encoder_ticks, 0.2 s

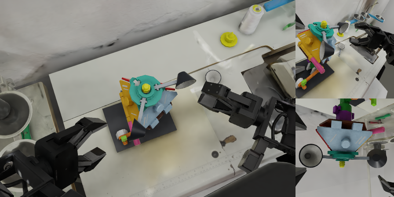R joints 111 -87 -51 -145 43 25 -33, 302 -164 221, 76 65 -6, 3 6 100, 63. L joints 58 88 46 -149 6 0 -31, 284 93 279, 25 -77 -59, -59 36 -72, 63. Camera 148 47 799, 32 -14 -94, -39 -92 0
3308,1055,1465,402,2536,2332,1675,63,2712,3055,2566,350,2115,2052,1693,63

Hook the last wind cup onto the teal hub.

3275,1115,1417,384,2502,2285,1865,64,2741,3099,2539,330,2022,2062,1767,69
